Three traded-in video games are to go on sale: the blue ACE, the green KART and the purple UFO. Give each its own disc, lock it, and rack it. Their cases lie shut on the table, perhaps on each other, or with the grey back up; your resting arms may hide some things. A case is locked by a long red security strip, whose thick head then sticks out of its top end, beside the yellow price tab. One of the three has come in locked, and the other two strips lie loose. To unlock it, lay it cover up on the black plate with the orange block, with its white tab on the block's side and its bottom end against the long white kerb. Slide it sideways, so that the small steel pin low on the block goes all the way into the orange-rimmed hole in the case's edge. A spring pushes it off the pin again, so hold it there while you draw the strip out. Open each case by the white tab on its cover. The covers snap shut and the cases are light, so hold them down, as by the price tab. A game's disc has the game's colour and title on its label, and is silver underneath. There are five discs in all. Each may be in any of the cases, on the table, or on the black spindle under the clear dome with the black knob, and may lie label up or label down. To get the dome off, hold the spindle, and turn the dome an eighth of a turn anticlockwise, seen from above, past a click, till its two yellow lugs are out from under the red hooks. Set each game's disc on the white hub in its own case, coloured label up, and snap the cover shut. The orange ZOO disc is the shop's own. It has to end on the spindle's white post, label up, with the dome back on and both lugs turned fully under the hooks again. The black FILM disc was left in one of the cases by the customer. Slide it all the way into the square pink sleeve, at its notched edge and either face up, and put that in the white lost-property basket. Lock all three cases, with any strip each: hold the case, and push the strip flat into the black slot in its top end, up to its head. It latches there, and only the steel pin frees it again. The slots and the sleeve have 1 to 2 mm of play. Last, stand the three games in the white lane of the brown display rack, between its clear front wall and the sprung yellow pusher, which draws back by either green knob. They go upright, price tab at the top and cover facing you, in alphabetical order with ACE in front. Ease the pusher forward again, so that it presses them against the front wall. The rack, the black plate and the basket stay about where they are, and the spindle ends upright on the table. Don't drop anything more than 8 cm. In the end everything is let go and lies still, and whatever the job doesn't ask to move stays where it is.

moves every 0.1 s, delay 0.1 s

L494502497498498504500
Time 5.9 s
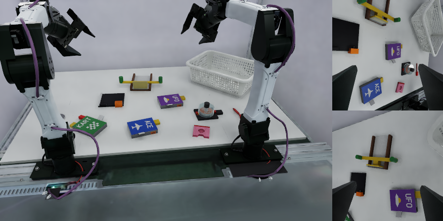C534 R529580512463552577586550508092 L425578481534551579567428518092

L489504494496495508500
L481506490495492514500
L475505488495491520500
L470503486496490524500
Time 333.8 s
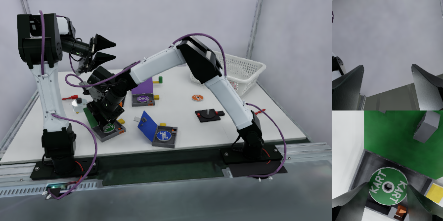C534 R442645437448580530549499587055 L453589484587543525491465593072

R503509503499500498490
R503509502
R504509502
R503509501
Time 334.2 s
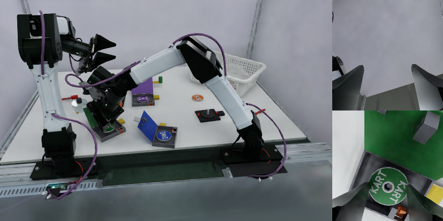C534 R441645438448580530549500587055 L453589484587543525491465593072

R503509501
R503509501
R503509501
R503509500
R503508499
R503508499
R503508499
R503508499
R503508499
R503508499
R503508499
R503508499
R502502500499500499490
R502497501500500500490
R501497501
R502497501
R501497501
R502497501
R502497501
R502497501
R501497501
R501497501
R501497501
R501497501
R501498501
R501498500
R501498500
R502500501
R502503501
R503506501499500499490
R504509501499500498490
R504509501
R504509502
R504509502
R504509501
R504509501
R504509501
R504509501
R504509501
R504509502
R504509502
R504509501
R504509501
R504509501
R504509501
R503503501500500499490
R502496502501500501490
R502497502
R502497502
R502497502
R502497502
R502497502
R502497502
R502497502
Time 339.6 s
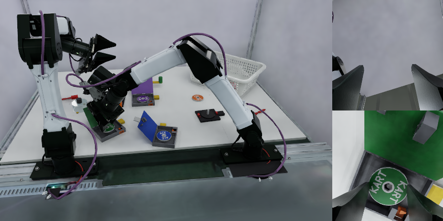C534 R441645438447580530549500587055 L453589484587543525491465593072

R502497502
R500495501
R495491498
R493490497
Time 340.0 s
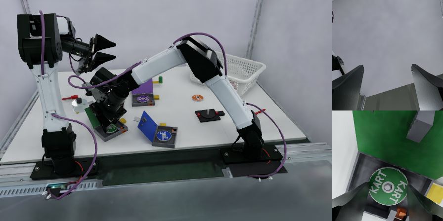C534 R444646439450581530550499587055 L453589484587543525491465593072

R493490497
R493490498
R494491500
R494491501
R496493500500500502490
R497495500
R499499499500500500490
R501501499
R502502498
R502502498
R502502498
R502502498
R502502498
R502502498
R502502499
R502502499
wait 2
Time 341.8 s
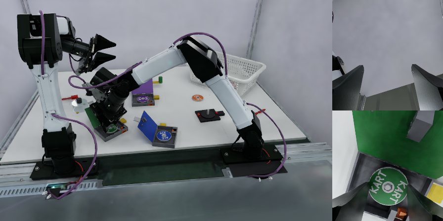C534 R444646439449581530550499587055 L453589484587543525491465593072

hold
hold
R500501500500500500515
R500501500500500499514
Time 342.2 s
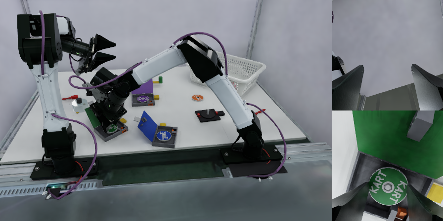C534 R444646439449581530550499587055 L453589484587543525491465593072

R500501500500500499514
hold
hold
hold
